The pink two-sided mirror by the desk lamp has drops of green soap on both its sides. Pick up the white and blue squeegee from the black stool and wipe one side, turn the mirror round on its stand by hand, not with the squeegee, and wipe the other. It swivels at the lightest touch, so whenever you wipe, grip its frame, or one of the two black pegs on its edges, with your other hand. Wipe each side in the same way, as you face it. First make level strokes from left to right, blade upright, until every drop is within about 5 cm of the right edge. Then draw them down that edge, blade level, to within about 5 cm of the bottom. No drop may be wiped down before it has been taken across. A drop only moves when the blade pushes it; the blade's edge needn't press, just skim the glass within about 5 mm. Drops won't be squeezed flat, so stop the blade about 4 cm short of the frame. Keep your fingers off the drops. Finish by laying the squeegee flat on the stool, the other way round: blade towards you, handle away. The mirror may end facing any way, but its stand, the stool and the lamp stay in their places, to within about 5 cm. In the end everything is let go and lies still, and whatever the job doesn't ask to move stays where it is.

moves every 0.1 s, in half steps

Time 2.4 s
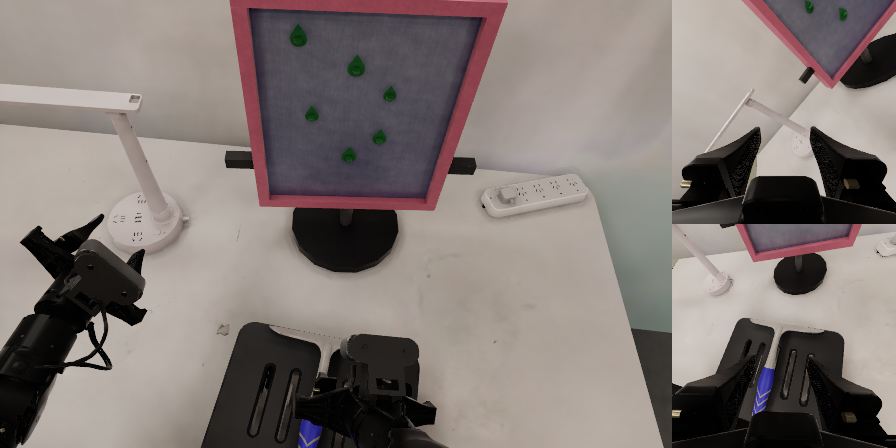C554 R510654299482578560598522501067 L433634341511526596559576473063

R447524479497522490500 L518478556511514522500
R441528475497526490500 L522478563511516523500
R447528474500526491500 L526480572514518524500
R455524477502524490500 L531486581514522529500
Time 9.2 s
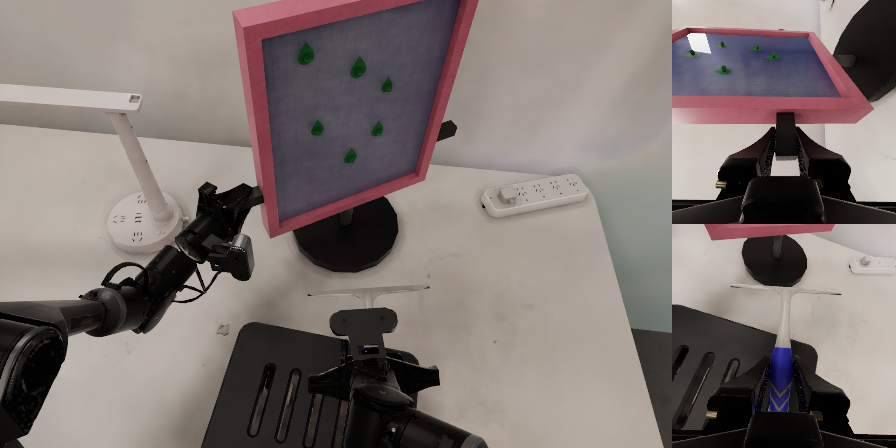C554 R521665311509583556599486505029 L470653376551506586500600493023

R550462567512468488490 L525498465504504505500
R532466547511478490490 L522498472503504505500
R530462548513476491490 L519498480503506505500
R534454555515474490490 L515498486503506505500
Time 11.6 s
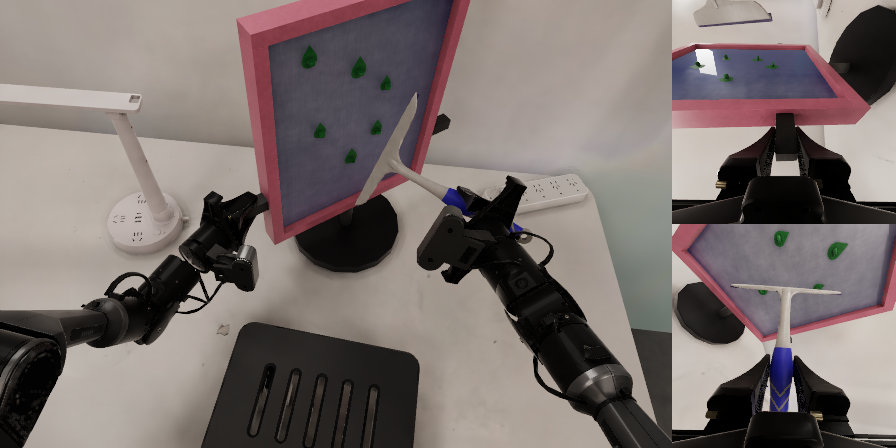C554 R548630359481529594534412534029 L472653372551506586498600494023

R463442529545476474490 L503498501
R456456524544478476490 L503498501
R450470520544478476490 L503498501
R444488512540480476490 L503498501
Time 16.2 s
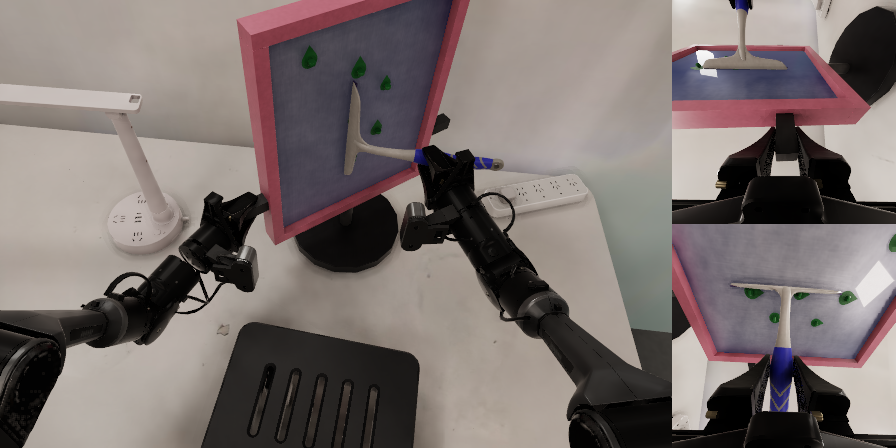C554 R541632381464500593500400500029 L472653372552506585498600495023

R572514547
R568514543
R571514545
R574516546
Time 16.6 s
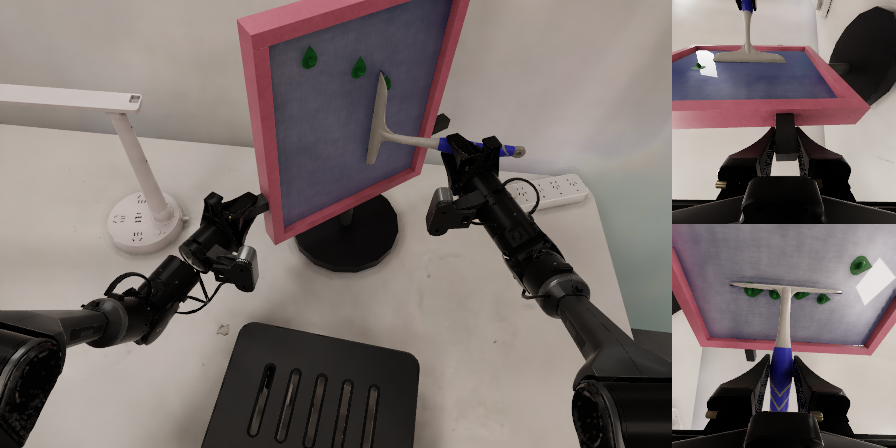C554 R552632389464500593500400500029 L472653372552506585498600495023

R570516544
R575516544
R580516545495502498490
R563516534495502498490
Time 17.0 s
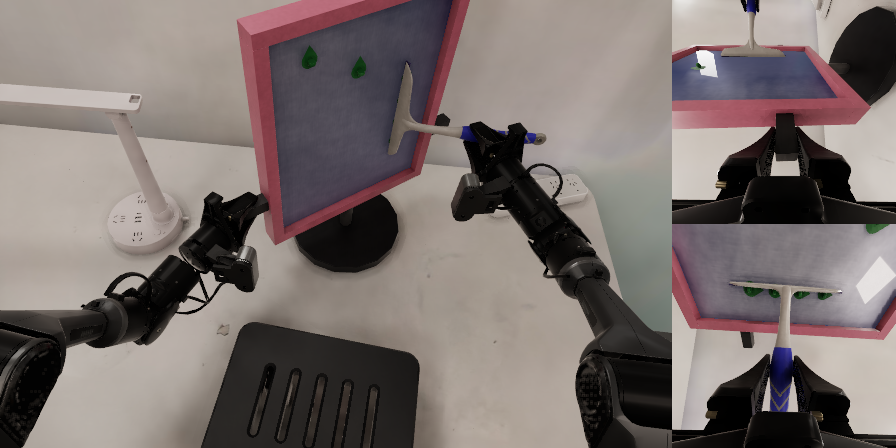C554 R562632396463500593500400500029 L472653372552506585498600495023

R553518527495504498490
R545518523496504497490
R533516517
R528516511
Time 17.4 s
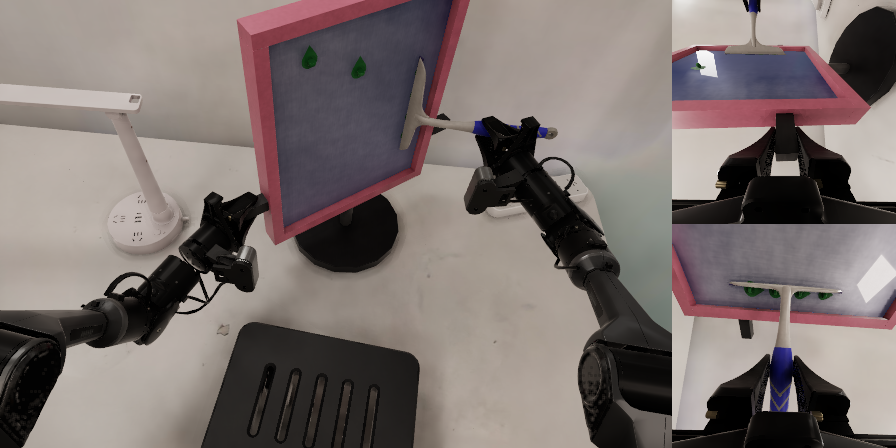C554 R567632399463500593500400500029 L472653372552506585498600495023

R521518506495504498490
R518516505
R525516488
R531516472
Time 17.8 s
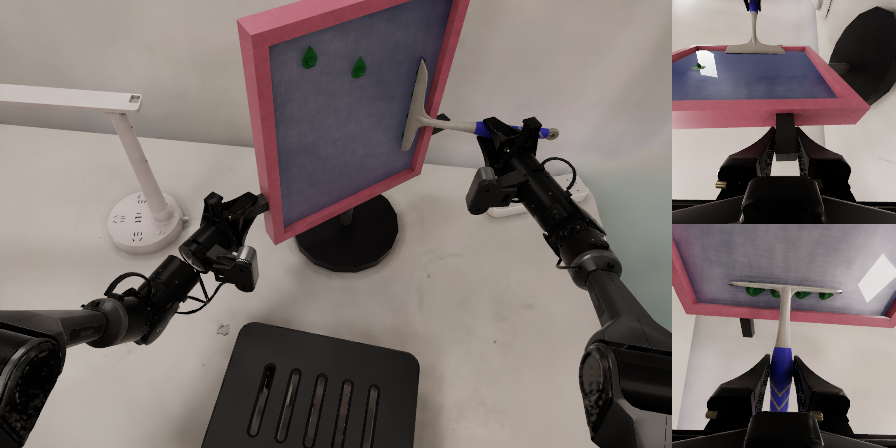C554 R568633398463501593500400501029 L472653372552506585498600495023

R516506455497502499490
R495488445499498498490
R465472446
R447464450502496499490
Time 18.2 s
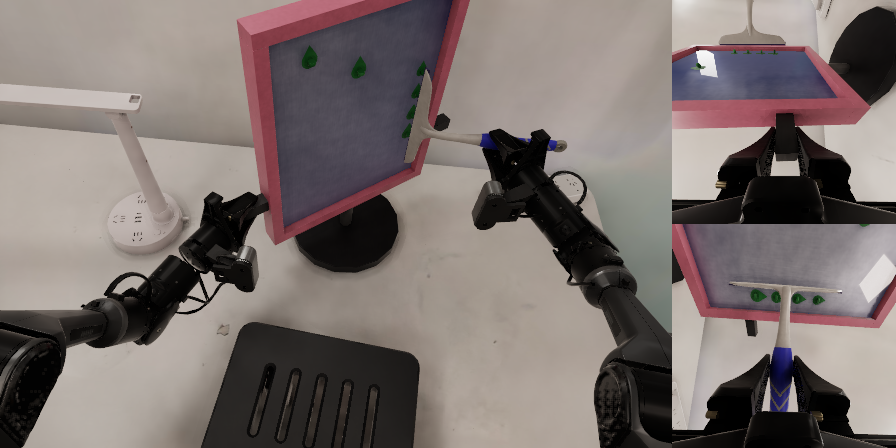C554 R567630390463501593500400501029 L472653372552506585498600495023

R442468459500496500490
R437472462497496499490
R439476461496498497490
R440478460496498500490
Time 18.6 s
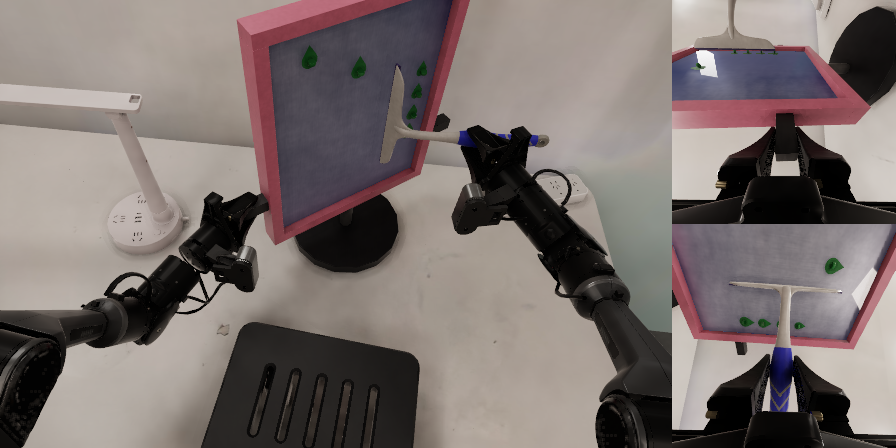C554 R554623383458500591499400499029 L472653372552506585498600495023

R463488474
R460488473
R456486468496502500490
R444480463495500498490
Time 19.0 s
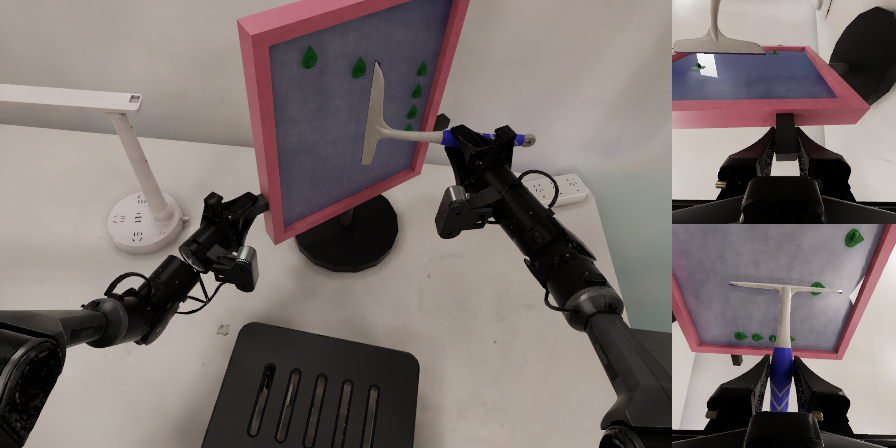C554 R546618377456499590500400499029 L472653372552506585498600495023

R460488473
R460488473495500498490
R454488469493500499490
R446482462494500501490
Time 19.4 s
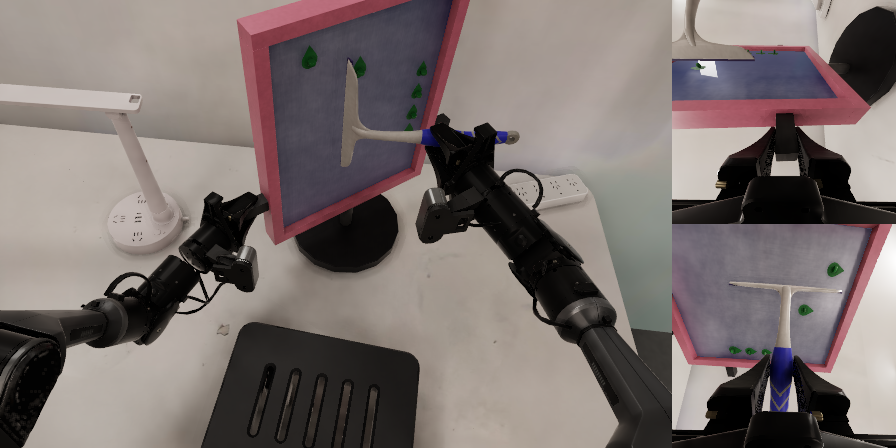C554 R537613372454500589499400499029 L472653372552506585498600495023

R460490473
R460488473496500500490
R456488470495500498490
R463492474494500496490
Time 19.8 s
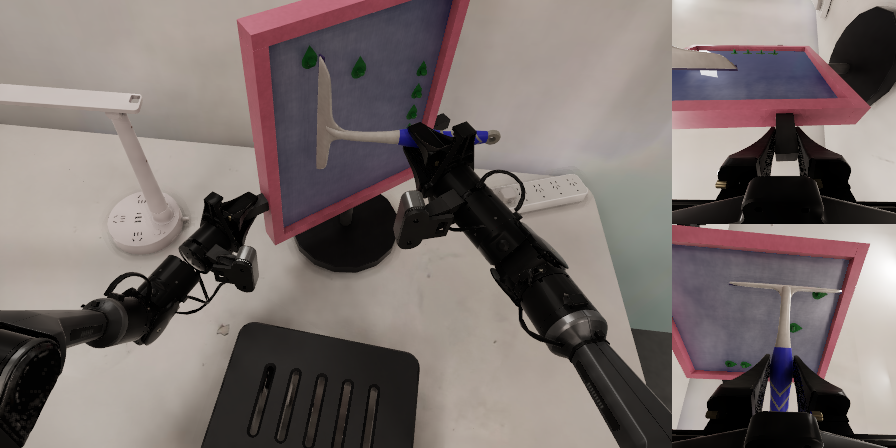C554 R528609367452500588500400500029 L472653372552506585498600495023

R457494490
R454496507
R461500521
R469510533
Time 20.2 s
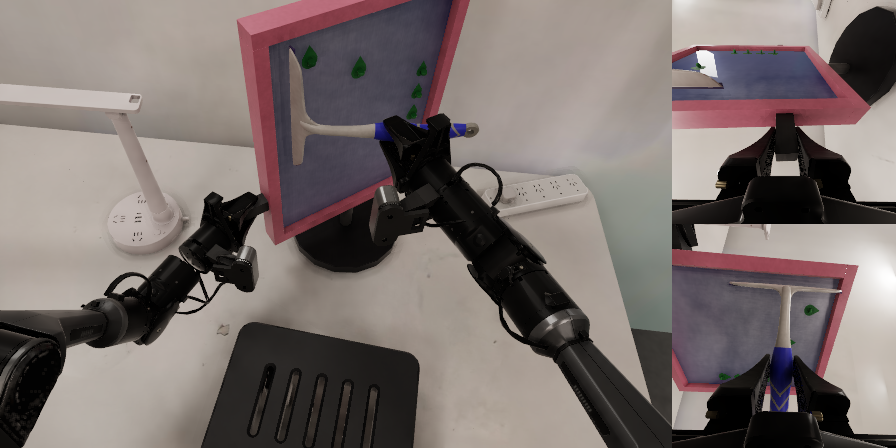C554 R520606367450499587501400499029 L472653372552506585498600495023

R491518531496504497490
R511520526496506497490
R531516527496506497490
R547512533496508497490
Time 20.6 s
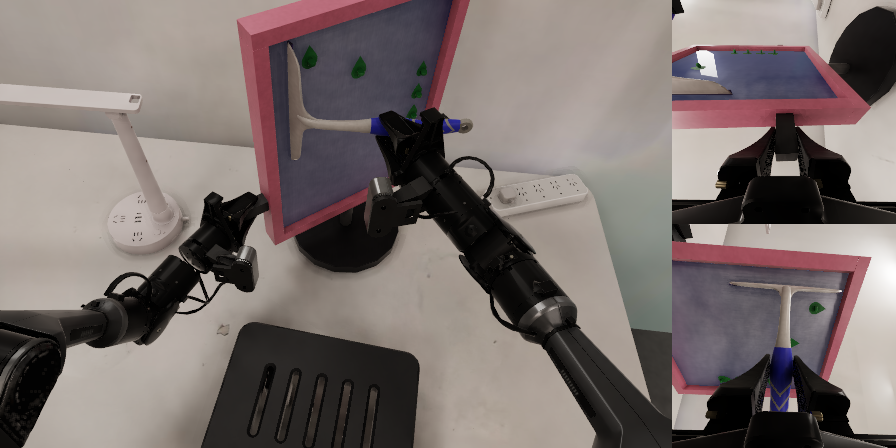C554 R521607371452500588501400500029 L472653372552506585498600495023

R564508540496508497490
R573510544498508496490
R562510536499506498490
R563510538499508498490
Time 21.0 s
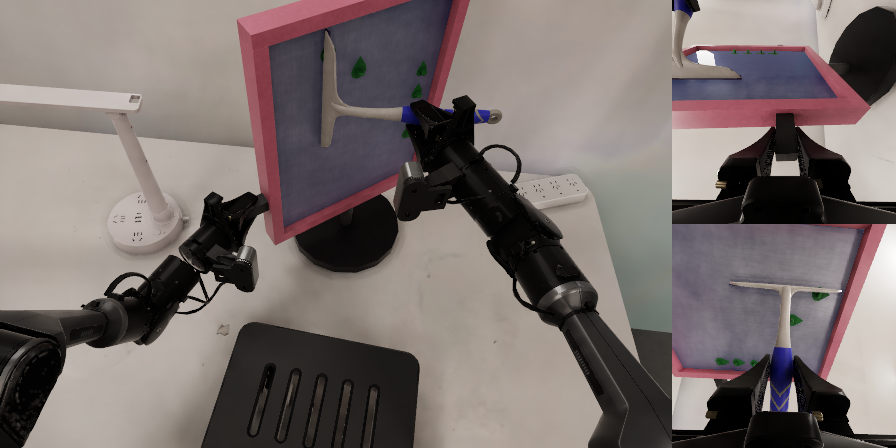C554 R532607377456500590500400500029 L472653372552506585498600495023

R569510542499508498490
R567508541499508498490
R572510543496508497490
R575510544496508497490
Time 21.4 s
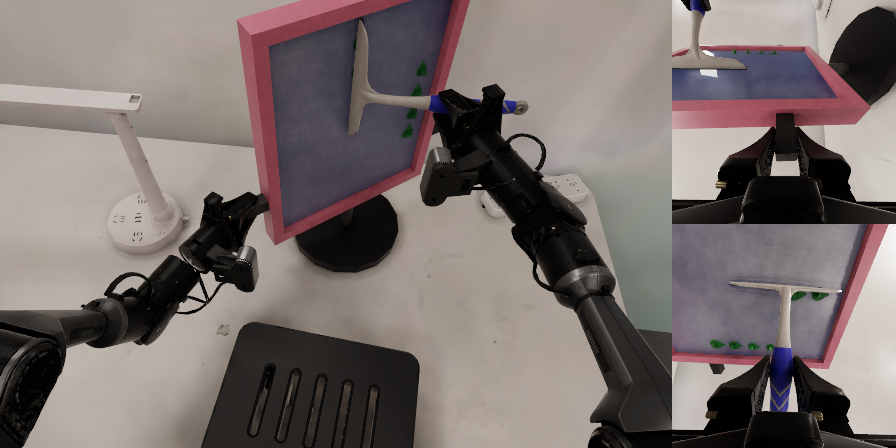C554 R543607383459500591500400500029 L472653372552506585498600495023

R570510539497508499490
R574512542497508499490
R577512545497510499490
R572512543497508499490
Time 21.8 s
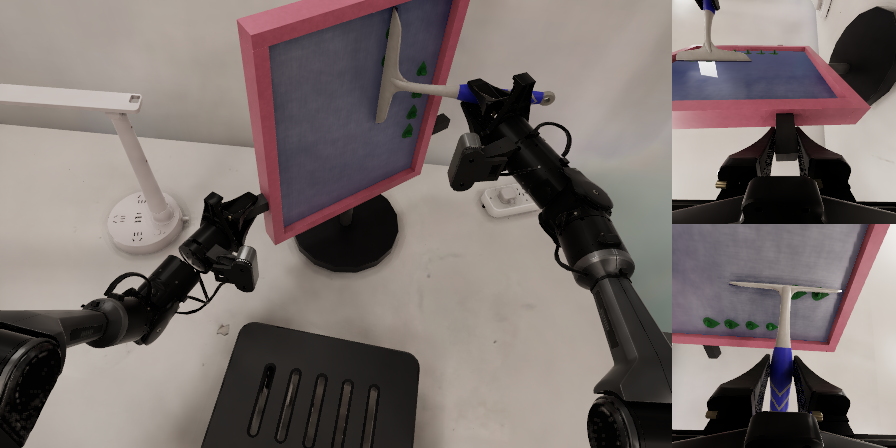C554 R554607390462500593500400500029 L472653372552506585498600495023

R577512543496510497490
R577512545496510497490
R561512533497508499490
R551512526497508499490
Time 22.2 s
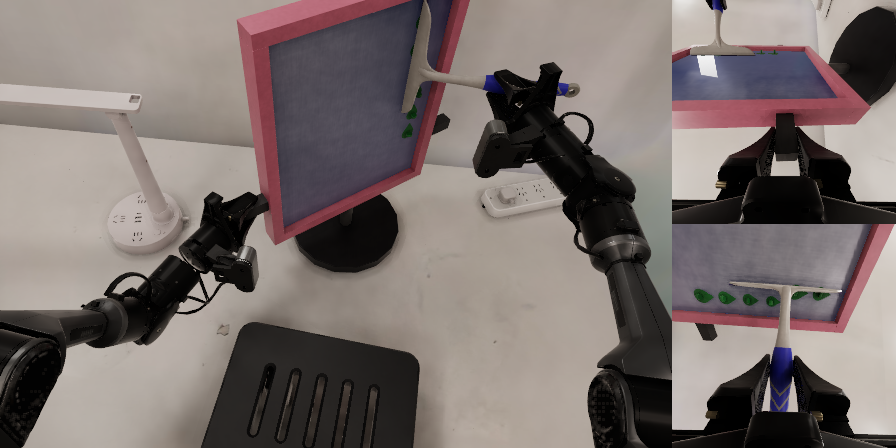C554 R564608396465500594500400500029 L472653372552506585498600495023

R545512523497506499490
R533508517497506499490
R525510510497506499490
R517510507
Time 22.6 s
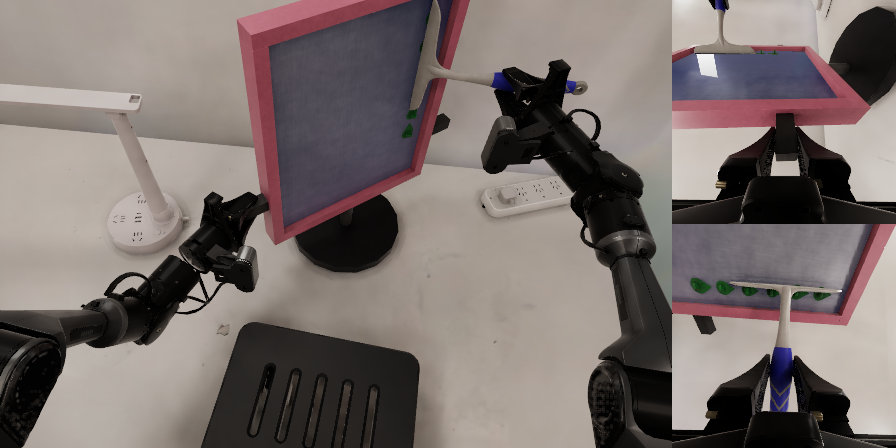C554 R567608397466501594499400500029 L472653372552506585498600495023

R514510506
R522510491
R529510481
R530508474498504501490
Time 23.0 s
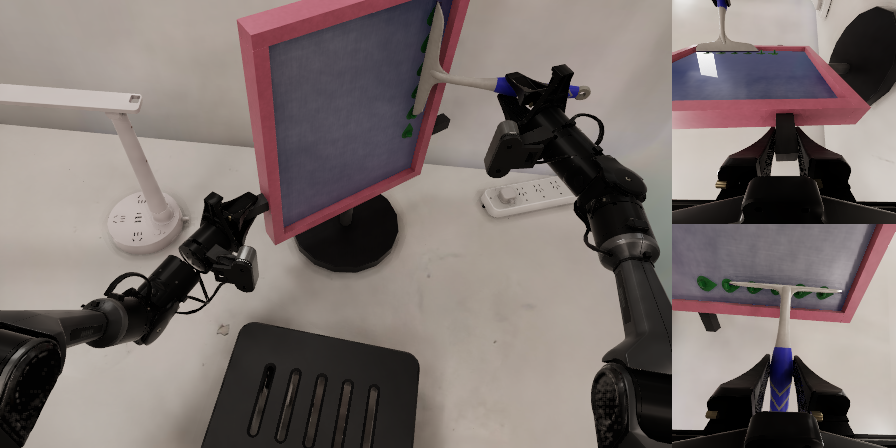C554 R569609396467502594499400502029 L472653372552506585498600495023

R523500473496502506490
R515496475494500510490
R509498478493500512490
R502502481487498520490
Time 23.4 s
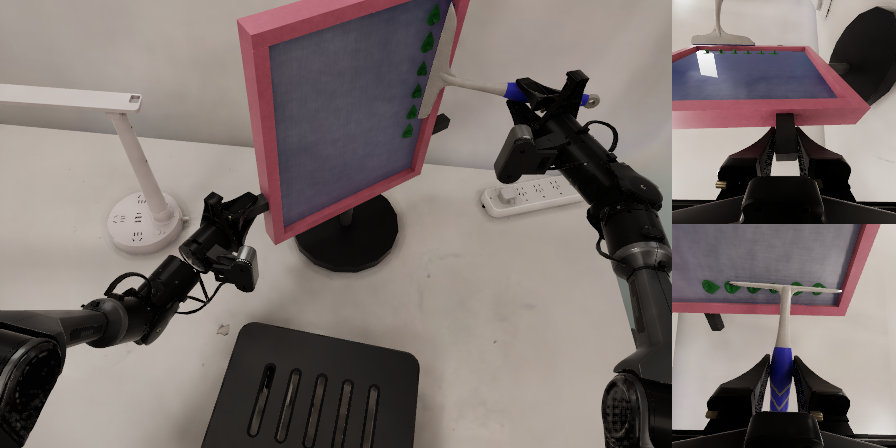C554 R571609393466502594505400504029 L472653372552506585498600495023

R497508484481498525490
R493508486479498530490
R491508487479498530490
R496506491487498520490
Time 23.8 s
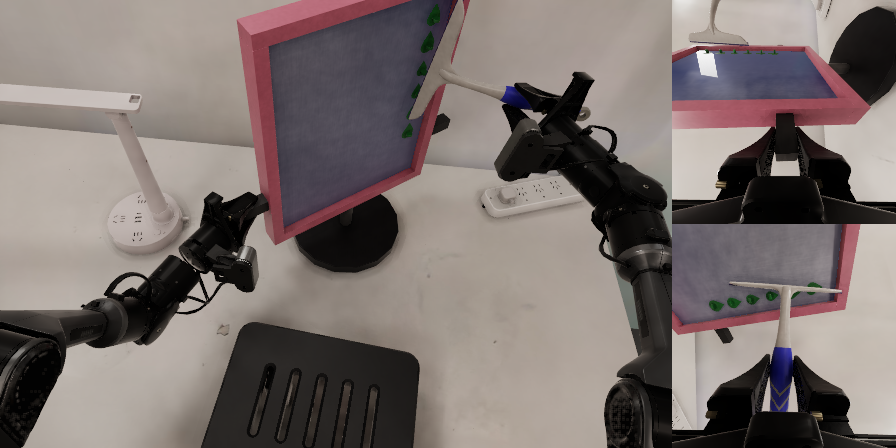C554 R569609391464506593520403515029 L472653372552506585498600495023

R499504494494500510490
R503502496
R504504498
R504502498
R504502498
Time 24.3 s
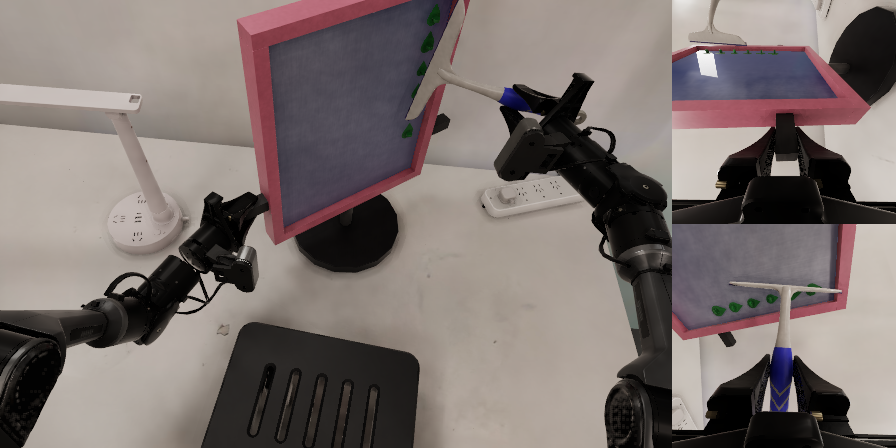C554 R569610390463507593523404516029 L472653372552506585498600495023

R504502498
R504500500
R504500500
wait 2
R497502499496500506490
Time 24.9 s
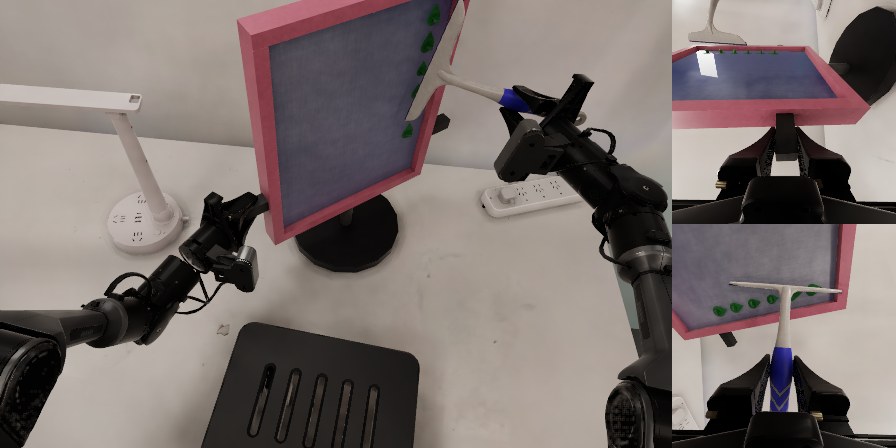C554 R568610390463507593523404517029 L472653372552506585498600495023

R495504498493498512490
R487504495486496522490
R481506494481496529490
R473506491477494536490
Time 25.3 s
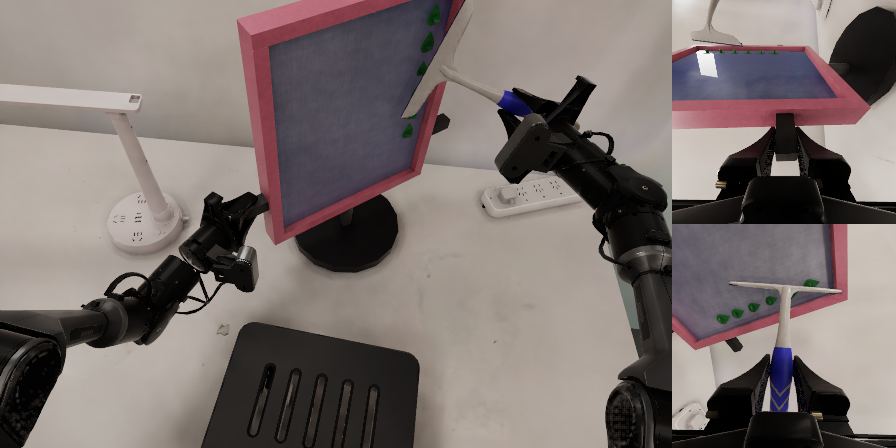C554 R568611390462510592536410524029 L472653372552506585498600495023

R465504488478492537490
R455504486477490540490
R452504483477490540490
R449506483478490542490
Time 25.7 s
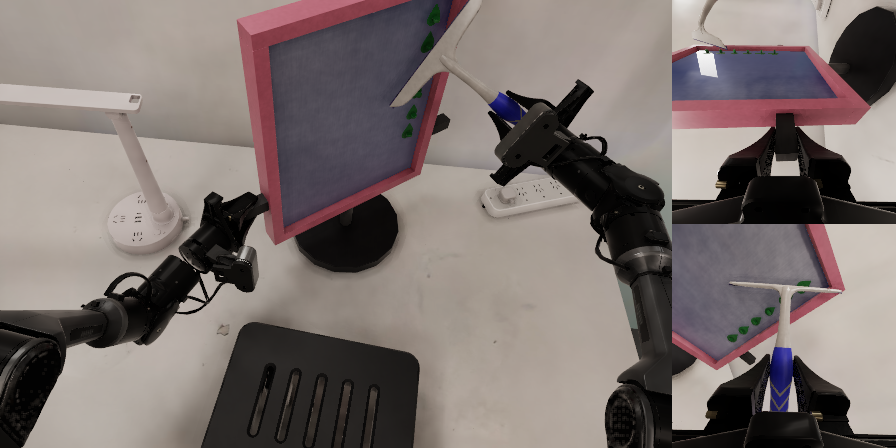C554 R564612388458512590555424535029 L472653372552506585498600495023

R446506482478490542490
R446506482478492542490
R446502480479492544490
R445498478479492544490
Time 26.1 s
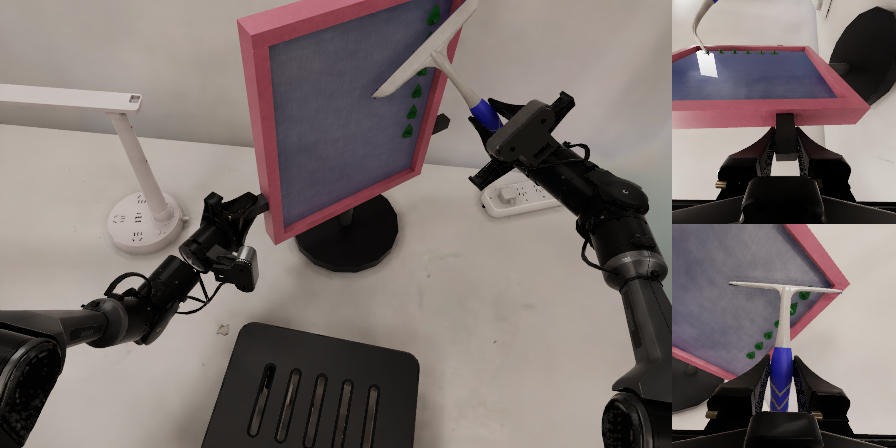C554 R557613385453512588569444545029 L472653372552506585498600495023

R445496478479492544490
R444492476479494544490
R441492475479494544490
R441490475479496544490
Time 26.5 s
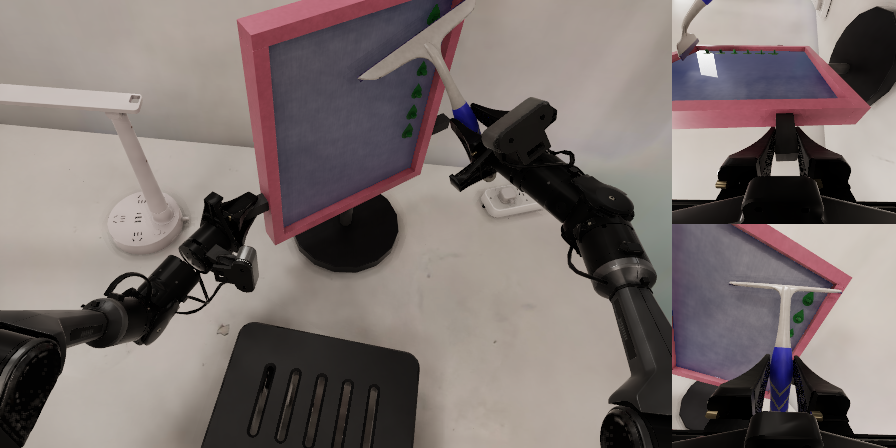C554 R549612381449511585579468552029 L472653372552506585498600495023

R444488476479496544490
R449488478480498541490
R455488480483498537490
R461490492487500529490
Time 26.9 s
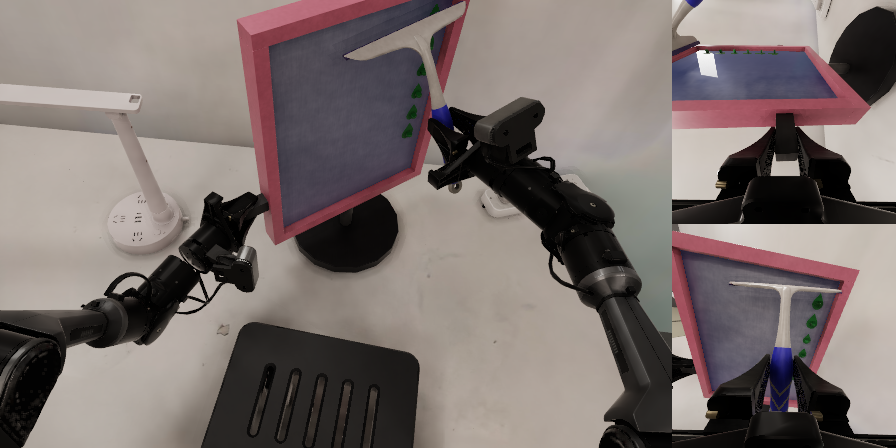C554 R540610377445508583583492555029 L472653372552506585498600495023

R465492501490500520490
R469496518495500512490
R470496530
R479498526
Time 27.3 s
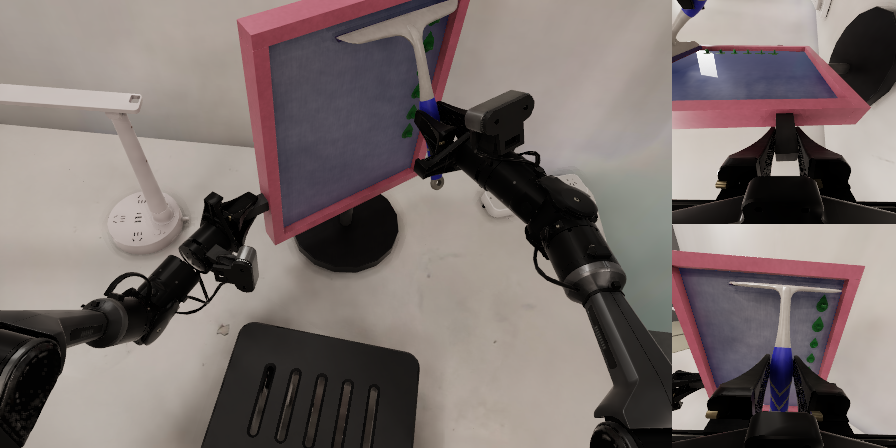C554 R536608379445506583584501555029 L472653372552506585498600495023

R486504518
R495520507497500495490
R495534503495500494490
R497562499490498489490
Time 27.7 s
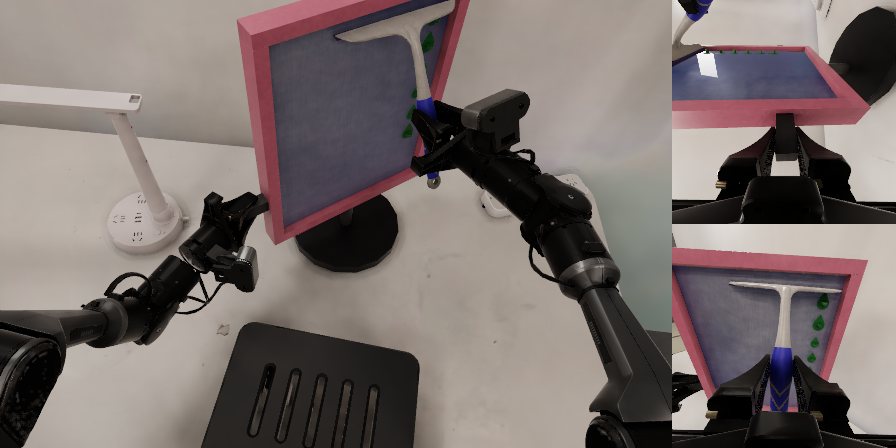C554 R535610380445507583584502555029 L472653372552506585498600495023

R500586496487498486490
R498572496490498489490
R503574496489500487490
R503580496489500487490
